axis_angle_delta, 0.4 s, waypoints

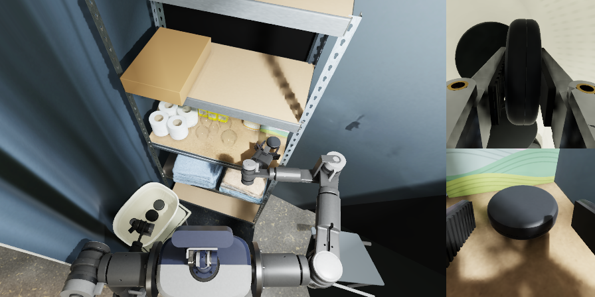R 627 -323 43, 80 -47 -37, -51 -86 -1, 73. L 338 484 -499, 24 28 -93, 61 70 37, 20. Camera -103 -34 1136, 54 -2 -84, 0 -100 3

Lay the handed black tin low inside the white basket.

right position: 0.9 -0.5 -1.5; rotation: -0.72 0.60 0.34 0.8; gripper: 7.4
left position: -0.1 -0.1 -0.1; gripper: 5.2
